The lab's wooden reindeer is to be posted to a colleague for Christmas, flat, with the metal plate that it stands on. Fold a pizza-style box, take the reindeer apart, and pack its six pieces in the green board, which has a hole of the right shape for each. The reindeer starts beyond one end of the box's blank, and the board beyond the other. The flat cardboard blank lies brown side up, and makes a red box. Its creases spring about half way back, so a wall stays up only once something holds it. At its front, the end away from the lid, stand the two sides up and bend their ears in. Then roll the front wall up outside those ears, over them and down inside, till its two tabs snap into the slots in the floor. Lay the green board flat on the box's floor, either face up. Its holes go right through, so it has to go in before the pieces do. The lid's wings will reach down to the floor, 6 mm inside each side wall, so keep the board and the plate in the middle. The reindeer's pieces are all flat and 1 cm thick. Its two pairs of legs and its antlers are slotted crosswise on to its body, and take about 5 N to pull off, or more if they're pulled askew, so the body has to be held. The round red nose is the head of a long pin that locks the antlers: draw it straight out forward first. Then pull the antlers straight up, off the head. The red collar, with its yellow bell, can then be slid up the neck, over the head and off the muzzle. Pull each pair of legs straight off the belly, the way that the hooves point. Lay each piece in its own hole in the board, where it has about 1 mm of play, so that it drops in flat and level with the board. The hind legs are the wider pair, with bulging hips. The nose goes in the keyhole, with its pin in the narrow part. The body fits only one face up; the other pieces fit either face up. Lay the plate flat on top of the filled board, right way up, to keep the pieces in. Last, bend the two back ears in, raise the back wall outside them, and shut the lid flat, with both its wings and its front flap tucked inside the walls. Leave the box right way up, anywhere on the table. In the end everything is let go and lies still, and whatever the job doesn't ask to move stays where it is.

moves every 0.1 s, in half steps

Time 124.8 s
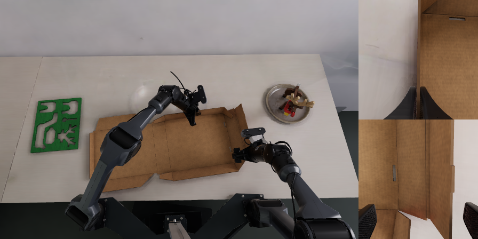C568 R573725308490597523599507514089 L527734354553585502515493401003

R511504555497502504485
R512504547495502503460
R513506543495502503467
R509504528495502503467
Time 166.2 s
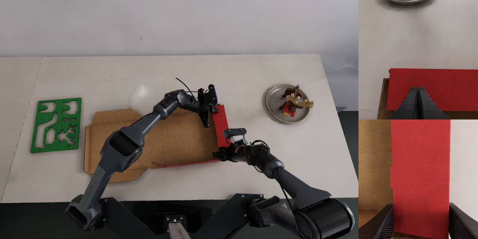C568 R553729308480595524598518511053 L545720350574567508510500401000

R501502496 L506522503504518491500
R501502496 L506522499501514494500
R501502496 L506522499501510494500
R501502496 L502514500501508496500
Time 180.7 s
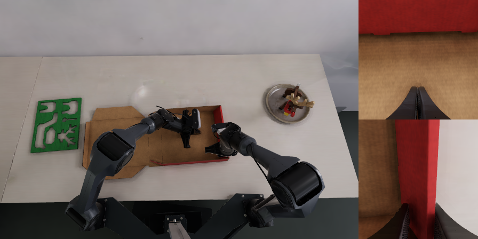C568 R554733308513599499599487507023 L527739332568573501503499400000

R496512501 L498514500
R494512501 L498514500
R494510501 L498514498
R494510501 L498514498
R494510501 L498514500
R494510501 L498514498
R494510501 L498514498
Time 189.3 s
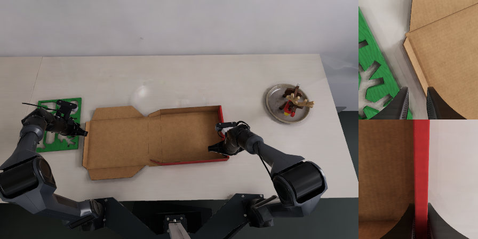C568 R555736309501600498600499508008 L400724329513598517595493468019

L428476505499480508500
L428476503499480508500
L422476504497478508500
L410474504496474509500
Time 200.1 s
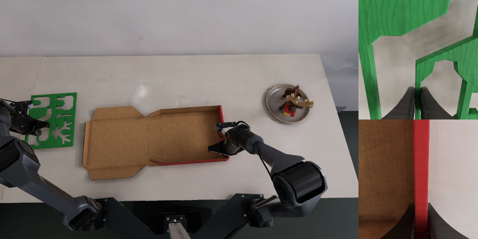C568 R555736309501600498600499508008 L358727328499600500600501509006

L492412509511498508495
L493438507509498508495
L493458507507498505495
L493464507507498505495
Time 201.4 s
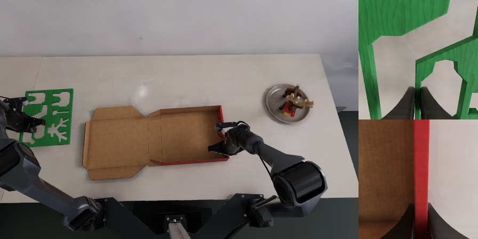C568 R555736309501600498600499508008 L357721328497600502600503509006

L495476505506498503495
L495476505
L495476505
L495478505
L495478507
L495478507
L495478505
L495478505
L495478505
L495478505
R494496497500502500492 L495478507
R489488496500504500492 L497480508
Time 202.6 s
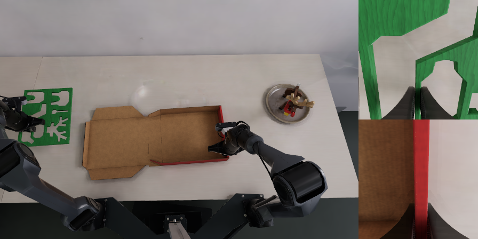C568 R554736309501600498600499507008 L357719328496600503599503510006

R467488490500512500492 L499486506
R448488485500520500492 L499490504
R436488482498526500492 L500492502
R432490480498528500492 L500492502
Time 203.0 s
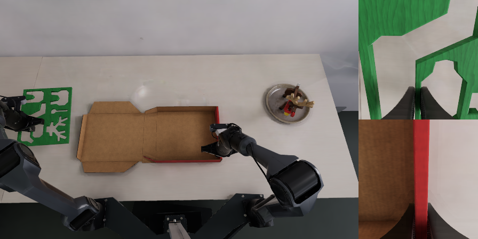C568 R546735308501600499600499499008 L357719328496600504599504510006

R433490478498528500492 L500492502
R436490474496528499492 L500492502
R436490474496528499492 L499492504
R437488475496528499492 L499494504
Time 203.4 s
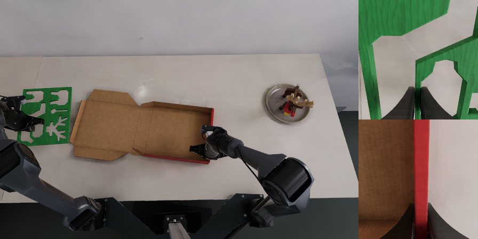C568 R535735305499600500599500486008 L357718328496600504599504510006

R437490475496528499492 L499494504
R438490473496528497492 L500494502
R437488475496528497492 L500494502
R438488473496528497492 L500496502
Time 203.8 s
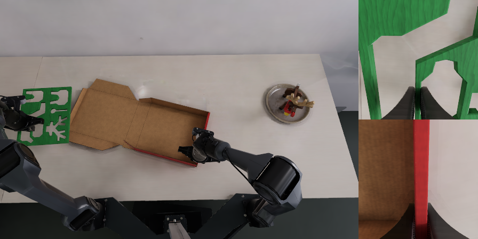C568 R524735302499600500596501472008 L357718328496600504599504510006

R440488473496526497492 L500496502
R440488473496526497492 L500496502
R439488475496526497492 L500496502
R439488475494528497492 L500496502
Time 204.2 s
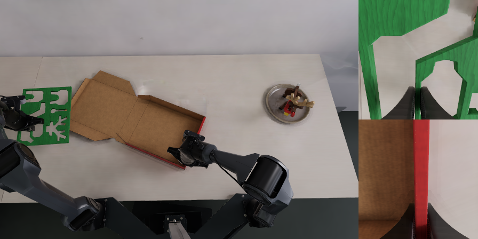C568 R512735299499600499591501460008 L357718329496600504599504510006

R440486473494528497492
R440486473496526497492
R442486473497526495492
R442486473497526495492
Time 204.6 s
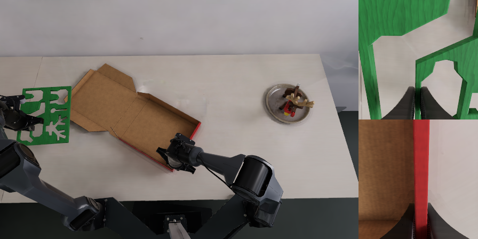C568 R501735296498600499585501447008 L357718329496600504599504510006

R444486474497526495492
R444486472497526495492
R446486472497526495492
R446486472497526495492
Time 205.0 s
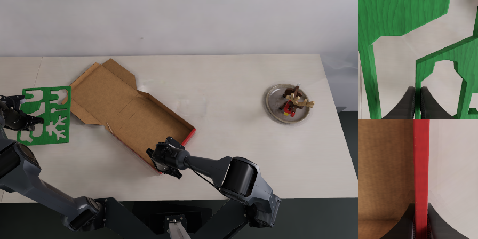C568 R490736293497600499577501436008 L357718329496600504599504510006

R446486474497526495492
R446484474497526495492
R461492477497520495492
R477502482497516493492
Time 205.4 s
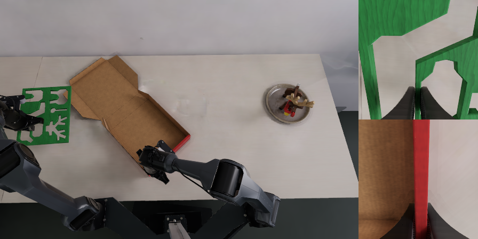C568 R480736291497600499569502428008 L357718329496600504599504510006

R496500487497510493522
R504498489497506493522
R510498490497502493516
R508492491
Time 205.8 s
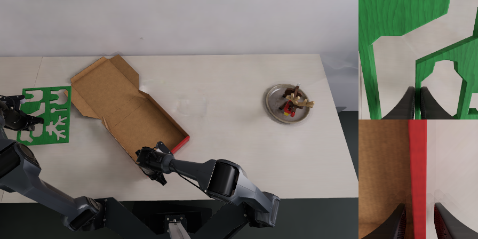C568 R479737290498600499567501426029 L357718329496600504599504510006

R508488491
R508488491
R508488491
R508488491 L529500497500496500495
R507488493 L560502492498492498495
R507488493 L583504488498490498495
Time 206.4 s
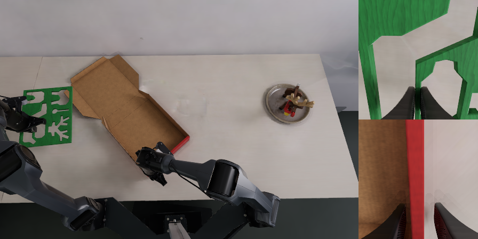C568 R479737290498600498567500426029 L362717327497600503599503514006

R507490495 L566508496498494500495
R505474497500500500500 L565508497500492500495
R505458497500500502500 L570506496500490500495
R505444497501500504500 L583506492500488500495
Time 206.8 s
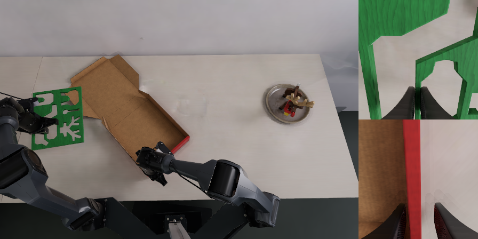C568 R480735290498600498567500426029 L374717325498600502598502519006

R502448498 L562506495500492500495
R502448500501500504500 L562508495500492500495
R504446499501500504500 L568508494500492500495
R506438499501500506500 L585508493500490500495
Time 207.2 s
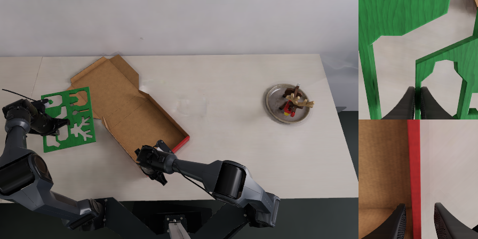C568 R479729290496600499567502426029 L385717323498600501597501525006

R506448501 L563508497500492500495
R510454522503500505500 L564508495500492500495
R517460544503498505500 L570508494500490500495
R521458563505496505500 L585508493500490498495
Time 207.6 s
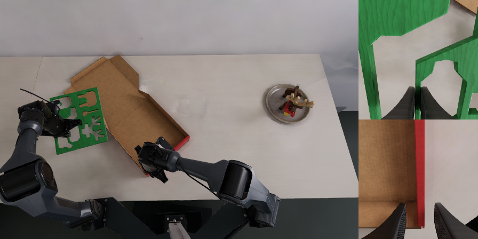C568 R480724293493600500567505426029 L397717322499600500595501530006

R519462552505496505500 L564508495500492498495
R522466559505496505500 L564508495500492500495
R528470568506494503500 L570508494500490500495
R534470585508492503500 L585508491500488500495
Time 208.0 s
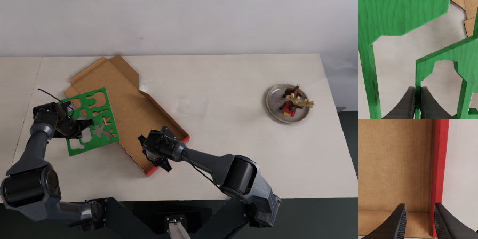C568 R483721302490600502568508427029 L409717321499600499593501536006

R527472566506494503500 L562508493500492500495
R531474564508494503500 L562508493500492500495
R536472569508494503500 L570508492500490498495
R542470581509492504500 L585508491500488498495
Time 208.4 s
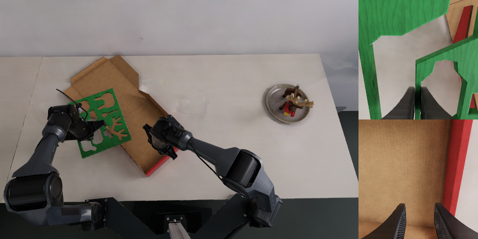C568 R487720313489599504570511429029 L420717319500600499591501541006

R533472565508494503500 L564508493500492498495
R535472563509494504500 L564508493500492500495
R539470566510494502500 L570506492500490500495
R549468578510494502500 L583508490500488500495
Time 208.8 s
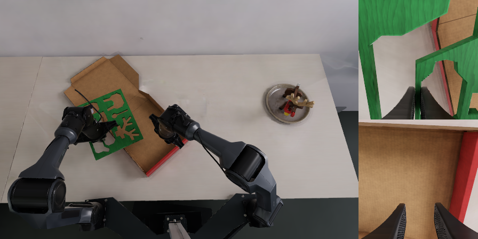C568 R492718323487599507571514431029 L432717318501600498589500546006

R540470562510494502500 L563508491500492500495
R544472561510494502500 L563508491500492498495
R550472562510494500500 L571508490500490498495
R558470571512492500500 L583508488500488498495
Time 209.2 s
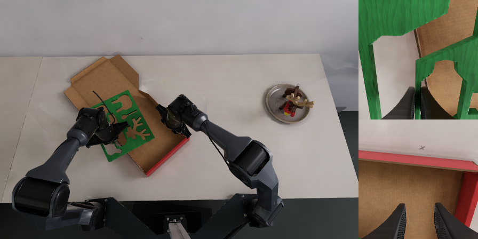C568 R499716333487599509573516433029 L443717316501600498586500551006

R549470557510494500500 L564508493500492500495
R551470556510494500500 L564506495500492500495
R555468559512494500500 L572506497500490500495
R565468568514494499500 L585508493500488500495
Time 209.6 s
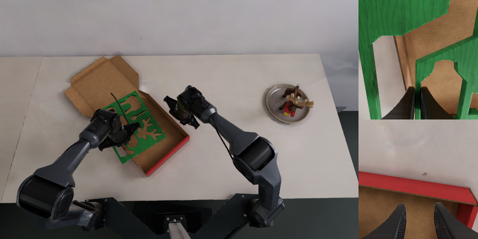C568 R506715341486598512574518435029 L455716314502600498583499556006

R551470554512494500500 L564510493500492500495
R553468554513494498505 L564510493498492500495
R559466555513494498505 L570510494498490500495
R570466563514494499500 L583510492498488500495
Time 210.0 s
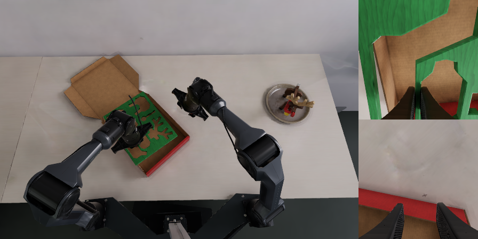C568 R514713349487598516576520438034 L466716313504600499579498561006

R558470549513494498500 L563510491498492500495
R561470547513494498500 L563510491498492500495
R564468550515494497500 L571510490498490500495
R575464558515494497500 L583510490498488502495
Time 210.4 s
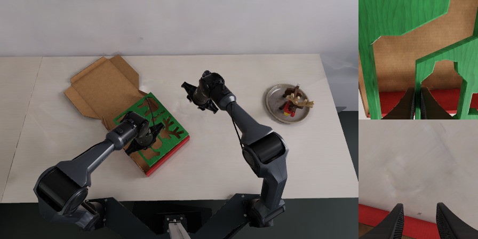C568 R524711356487597518577521440034 L478716312505600499575497566006

R561466547513496496500 L563510489498492502495
R564466542513494496500 L532512493
R572470539513494494500 L507512495
R584468543513494494500 L498512500
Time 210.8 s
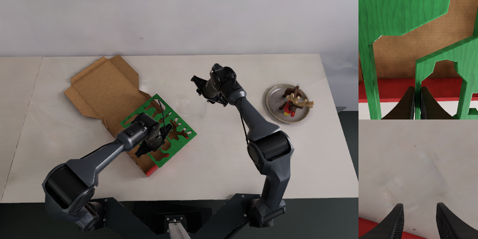C568 R533709363488597522579523443034 L485716311506600499573496568006

R567470536513496496500 L498512500
R569470535513496494500 L498510500
R573466535514494492500 L498510500
R584464539514494492500 L498510500
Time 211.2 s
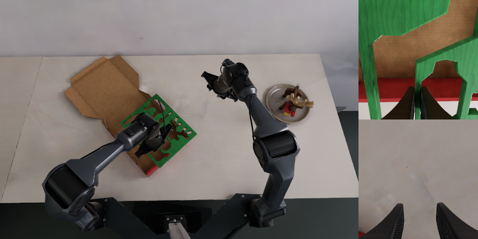C568 R544708368490596525580523445034 L485716311506600499573497568006

R569466533513496494500 L498510500
R572468529512496492500 L496510501
R576466528512494492500 L496510501
R590464532514494490500 L498506502
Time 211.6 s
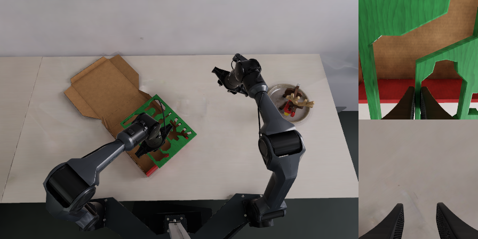C568 R554706372492595529582523447034 L484717311505600498573497568006

R573468523512496492500 L498504500
R574468519512496490500 L498504500
R580466520512494490500 L498504500
R591462522514494488500 L498504502
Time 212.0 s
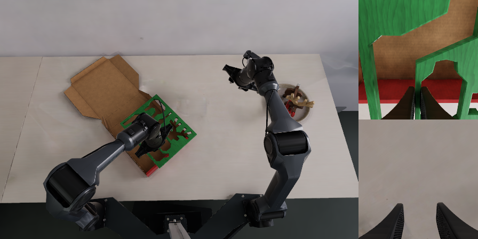C568 R566705375495595531583521449034 L484717311505600498573497568006

R576464520512496490500 L498504502
R576464516512496490500 L498504502
R581464512512496488500 L498504502
R594464511511494486500 L498504502
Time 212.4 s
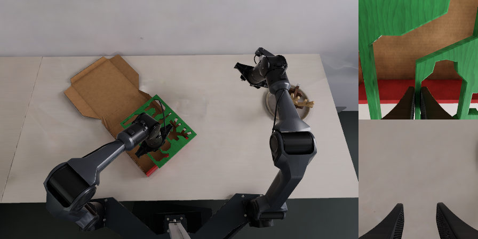C568 R577703377498594534585519451034 L484717311505600498573498568006

R576466509510496490500
R576464505510496488505
R583466503510496488500
R595462503511496486500
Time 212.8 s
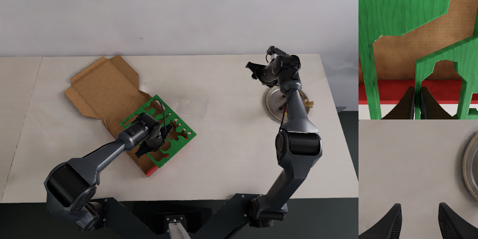C568 R589701378501593536587517453039 L484718311505600498573498568006

R577464504510496488500
R577464502510496488500
R582462498509496485500
R594460496509496483500
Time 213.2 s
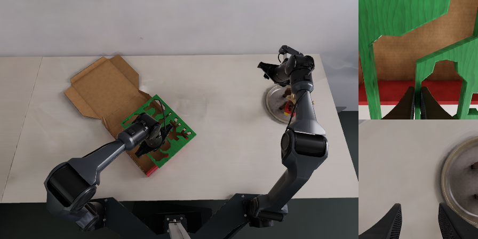C568 R600699378505592538588514455039 L484718311505600498573498568006

R576464497508498487500
R577466489506498487500
R580466486507496485500
R586466483507496483500
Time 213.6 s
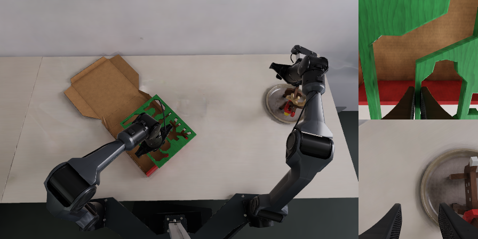C568 R612697376509592539589510456039 L484718311505600498573498568006

R574466485507498485500
R565468487506498487500
R557470488504496489500
R553472489504496489500
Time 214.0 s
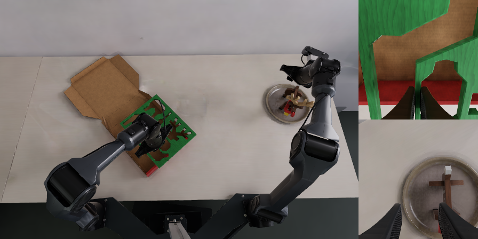C568 R621696374513591540590506457039 L484718311505600498573498568006

R547476488504498491500
R537480488503498492500
R532480491503498492500
R530480493503498492500
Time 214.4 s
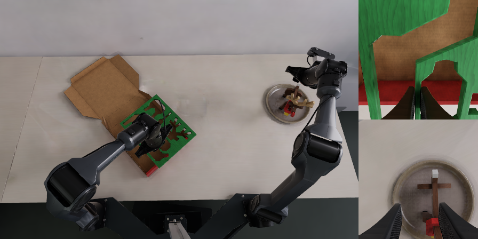C568 R626695373515591540590504457039 L484718311505600498573498568006

R528480493503500492500
R530480493503500492500
R530480493503500492500
R525480494503498492500
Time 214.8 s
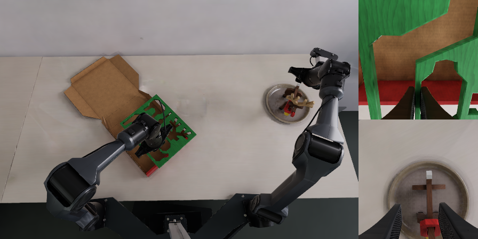C568 R628695372515590540590503457039 L484718311505600498573498568006

R519482497503498494500
R514482499503500494500
R513482498503500494500
R513486498
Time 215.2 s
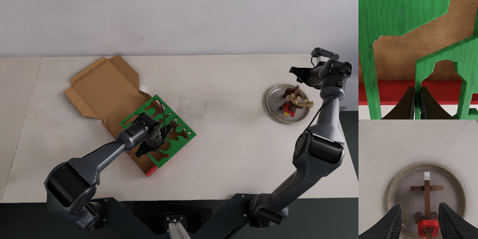C568 R629694372516590540591503458039 L484718311505600498573498568006

R511486498
R511486498
R511486498
R511486498
R511486498
R511486498
R509488497
R506490499
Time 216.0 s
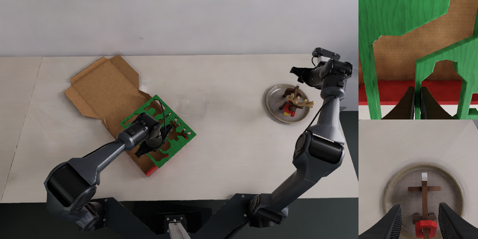C568 R630694372517590540590502457039 L484718311505600498573498568006

R504490499
R504490499
R504490499
R502490498
R502490498
R502492500
R502494500
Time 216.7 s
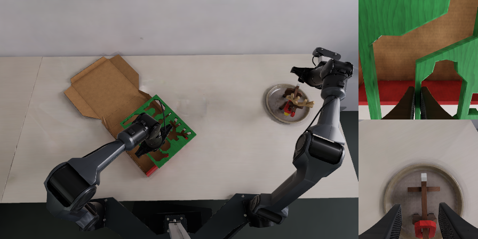C568 R630693372517590541591502458039 L484718311505600498573498568006

R502494500
R502494500
R502494500
R502494500
R502494500
R502494498
R500496498
R502508498500500502500
R504516499498500502500
